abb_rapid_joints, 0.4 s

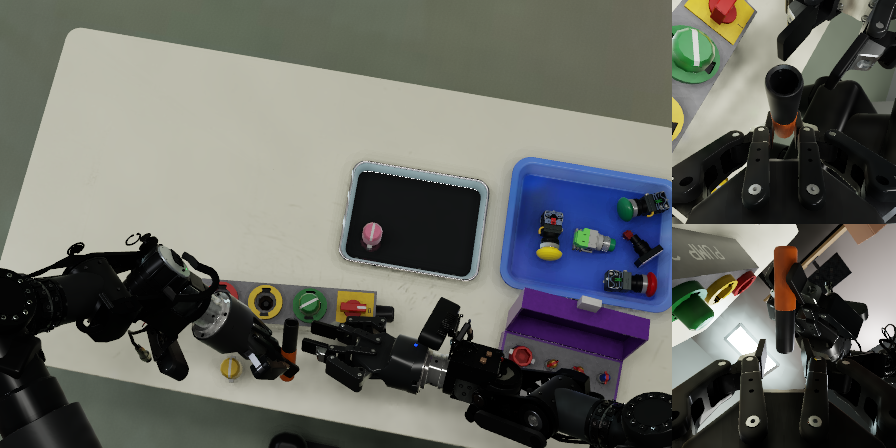R joints 59 -23 -19 87 -74 -22 30, 270 64 179, 11 98 -13, -73 17 66, 38. L joints -83 41 32 -95 -105 24 31, 230 99 128, -23 -65 -72, -65 -45 61, 23. Camera 135 9 1374, 25 4 -97, 18 -98 0
T_ROB_R: MoveAbsJ [59.4,-22.8,-18.6,87.5,-73.7,-21.6,30.2], vmax, fine, tool0;
T_ROB_R: g_MoveTo 37.5;
T_ROB_L: MoveAbsJ [-83.1,40.7,31.7,-94.9,-105.1,24.0,31.1], vmax, fine, tool0;
T_ROB_L: g_MoveTo 23.1;

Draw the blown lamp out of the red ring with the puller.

T_ROB_R: MoveAbsJ [59.1,-18.3,-17.6,85.2,-73.5,-21.2,27.7], vmax, fine, tool0;
T_ROB_R: g_MoveTo 38.2;
T_ROB_L: MoveAbsJ [-83.1,40.6,31.7,-95.0,-105.1,24.1,31.1], vmax, fine, tool0;
T_ROB_L: g_MoveTo 7.5;
